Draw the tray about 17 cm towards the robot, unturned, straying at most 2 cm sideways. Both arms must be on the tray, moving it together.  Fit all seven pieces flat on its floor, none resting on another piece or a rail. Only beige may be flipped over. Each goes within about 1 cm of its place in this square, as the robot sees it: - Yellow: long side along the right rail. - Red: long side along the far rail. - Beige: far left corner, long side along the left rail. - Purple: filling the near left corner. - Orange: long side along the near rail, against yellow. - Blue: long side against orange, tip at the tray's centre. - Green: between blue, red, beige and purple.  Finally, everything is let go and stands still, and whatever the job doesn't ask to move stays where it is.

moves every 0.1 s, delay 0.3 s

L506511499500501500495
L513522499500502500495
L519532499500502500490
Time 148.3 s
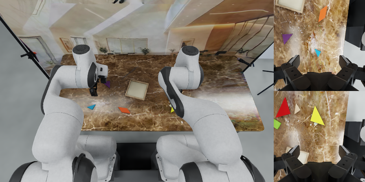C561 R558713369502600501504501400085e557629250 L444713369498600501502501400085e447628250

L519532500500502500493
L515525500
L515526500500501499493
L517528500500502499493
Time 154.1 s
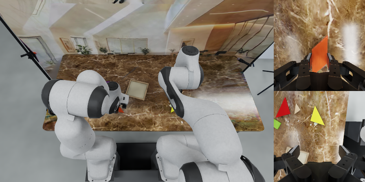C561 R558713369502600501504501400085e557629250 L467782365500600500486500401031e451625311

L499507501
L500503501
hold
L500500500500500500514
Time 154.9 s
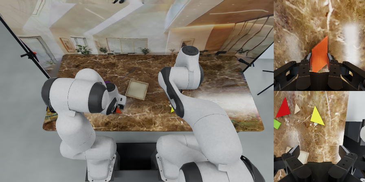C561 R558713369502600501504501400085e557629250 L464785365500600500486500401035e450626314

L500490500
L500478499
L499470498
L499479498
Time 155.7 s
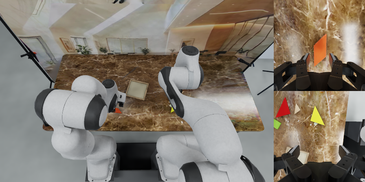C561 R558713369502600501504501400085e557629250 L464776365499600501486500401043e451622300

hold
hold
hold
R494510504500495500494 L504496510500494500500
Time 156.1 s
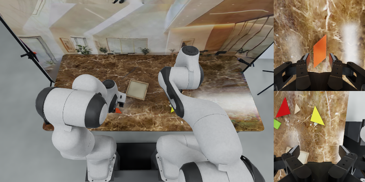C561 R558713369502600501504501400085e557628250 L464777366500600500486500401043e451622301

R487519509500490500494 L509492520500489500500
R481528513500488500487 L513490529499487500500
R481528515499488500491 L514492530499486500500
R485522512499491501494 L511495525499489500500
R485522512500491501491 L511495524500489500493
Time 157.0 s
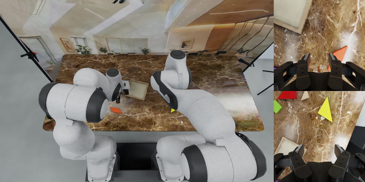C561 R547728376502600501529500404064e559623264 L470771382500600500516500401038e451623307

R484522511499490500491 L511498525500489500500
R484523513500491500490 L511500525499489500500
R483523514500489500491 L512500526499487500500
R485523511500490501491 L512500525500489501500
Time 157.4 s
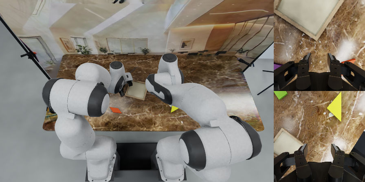C561 R541738380502600501545500410051e558621275 L475768393500600500533500406036e451625313

R485524512499489501489 L512501524500488501494
R484523514500487500492 L511503525500485500494
R485519511500491500492 L509503521500489500500
R486521511500490500495 L510504521499488500500
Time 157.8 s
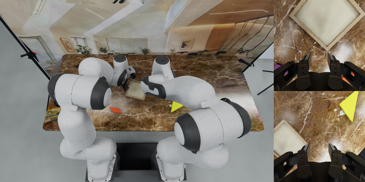C561 R534748384501600501558500419042e556620288 L479768403500600500550500413035e452628320

R487521512500486500500 L511503522499484500500
R489516509500491500500 L509502517500490500500
R489516509500491500500 L508505514500490500500
R491512508500488500500 L506504513500486500500
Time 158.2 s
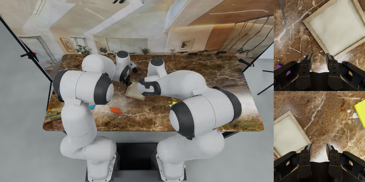C561 R528756388501600501571500430030e553621299 L483768412500600500566500425030e454632326

R491513507499492501500 L506503515500490500500
R493513506499492501500 L507504512499490500500
R494508506500489500500 L506503509500488500500
R492509506500490500500 L506503510500489500500
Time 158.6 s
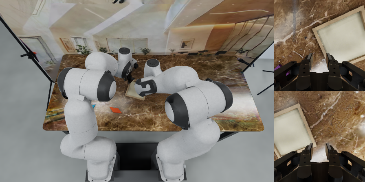C561 R524762391501600501581500441029e551623307 L485769418500600500577500437030e455634330

R495507504500495500500 L505503505500494500500
R498505504500495500500 L503503505500494500500
R498504503500492500500 L503502505500491500500
R496506504500492500500 L504503506500490500500
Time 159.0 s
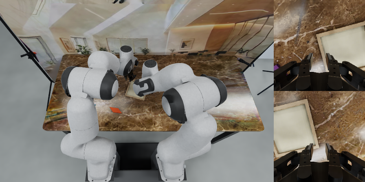C561 R521767393501600500588499453029e549625313 L487770423500600500586500450030e457637333

R496506504500493501500 L505503505499492500500
R497505504500491501500 L504503505500490500500
R497505503500488500500 L504502506500486500500
R497504502500493500500 L503502503500492500500
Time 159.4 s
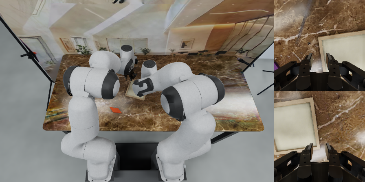C561 R520769394500600500593500462029e548626315 L488770425500600500592500461030e458638335

R498502502 L503502501
hold
hold
hold
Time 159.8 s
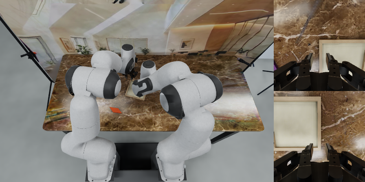C561 R518770395500600500596500473029e548627317 L489771426500600500596500473030e459639335

hold
hold
hold
hold
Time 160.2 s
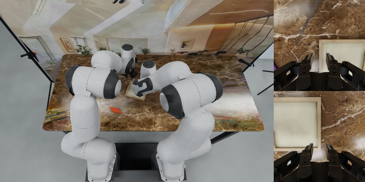C561 R519770395500600500596500473029e547627318 L489771426500600499596500473030e459639336

hold
R500513499 L501512498500499500500
R500526497500499500500 L501523495
R500532499 L501530496
R501528500 L500527499
R501516502 L499516501
R500512501 L500511501
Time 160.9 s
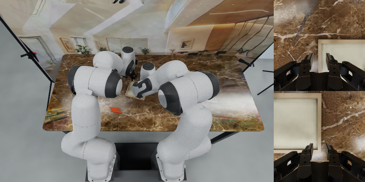C561 R518777394500600499597500474029e546629322 L489777425500600499596500474030e460642338

R500506501 L501506500
R501503501 L500503500
R501501501500500500488 L499501501500499501486
R500501500500500500488 L499500501500499501486
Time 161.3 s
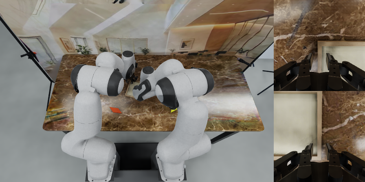C561 R518785394500600500597500474029e545633328 L489784425500600499596499474030e461645342

R500501500500500500475 L500500500500500501474
R500500500500500500483 L500500499500500500483
R500499501500500500484 L499499499500500500484
R500499500500500500490 L500499499500500500490
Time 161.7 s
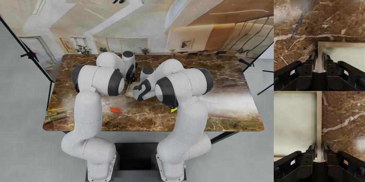C561 R519785394500600500597500474017e545634329 L489785425500600499597500474017e462646342

R501498497500500500490 L500498496500500500490
R501497493500500500490 L500498492500500500490
R501498485 L500498485
R501499481 L500499480
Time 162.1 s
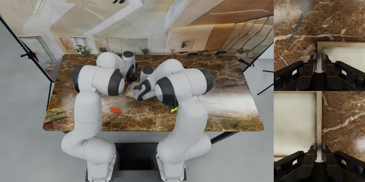C561 R518785395500600500597500474010e545633329 L489785425500600499597500474010e462645342

R501499476 L500499476
R501499474 L501499474
R501499473 L501498473
R501499473 L500499472
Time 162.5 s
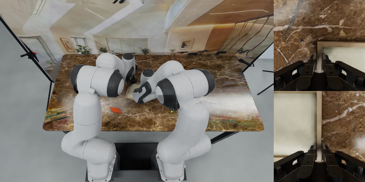C561 R519785388500600499597500474010e545632326 L489785419500600499597500474010e462643339

R500499473 L500499473
R501499473 L500499473
R501499473 L501499473
R501499473 L501499473
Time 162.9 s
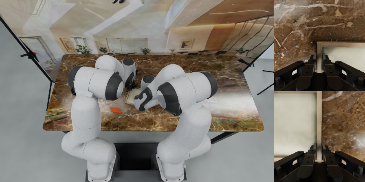C561 R519785377500600499597500474010e545629321 L490785408500600499597500474010e462639334

R501499474 L500499473
R500499474 L500499473
R500499474 L500499474
R501499475 L501499475
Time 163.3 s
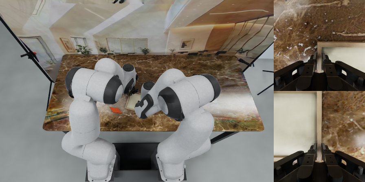C561 R519785366500600499597500474010e546627315 L490785397500600499597500474010e462635329

R501499480 L501499479
R501499484 L500499483
R500500490 L500500490
R500501494 L500501494
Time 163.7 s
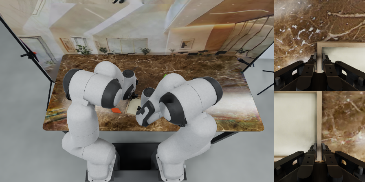C561 R519785356500600499597500474010e546625311 L490785387500600499597500474010e461632324

R500501498500500500517 L500501498500500500517
R500500500501500500517 L500500499500500500517
R500500500501500500517 L500500500500500500516
R500500500500500500509 L500500500500500500508
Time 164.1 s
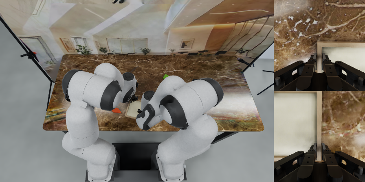C561 R519785352500600499597500474010e546624309 L490785383500600499597500474010e461631322

R500497499 L500497500
R500493500 L500494500
R500486500 L500486500
R501481499 L500481499
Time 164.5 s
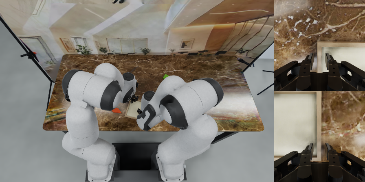C561 R519785352500600500597500474027e546624308 L490785383500600499597500474027e461631322

R501479499 L500479499
R501479499 L500480498
R500488499 L500489499
R500496499 L500496499
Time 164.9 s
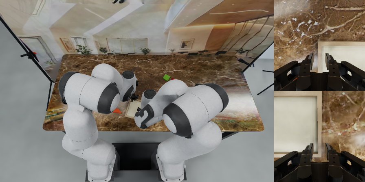C561 R519779352500600500597500474027e548622301 L490779383499600500597500474027e460628318

hold
hold
hold
hold
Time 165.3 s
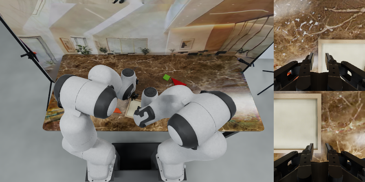C561 R519775352500600499597500474027e550621293 L490775383499600499597500474027e458626314

hold
hold
R511497507500506500500 L493498507500496500500
R521495515500511500500 L485495514500492500500
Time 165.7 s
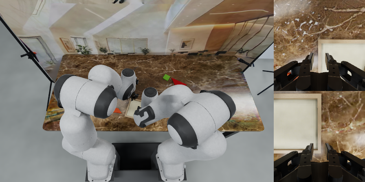C561 R519775352500600500597500474027e550621293 L490775383500600499597500474027e458626314

R529493521500513499500 L478493520500490500508
R528493521500514499500 L478494520500489500508
R523494518500512500500 L483495516500491501505
R525495518500512500505 L483496516500491501505
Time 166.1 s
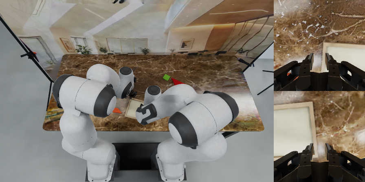C561 R525774356499600500593500463027e551621293 L486774387500600500598500482029e457626314

R526496519499513500505 L481495518499490501505
R525496519499511500500 L480496518499491500500
R525497519499512500500 L481497518499491500505
R526498520500513500500 L482499518500490500505
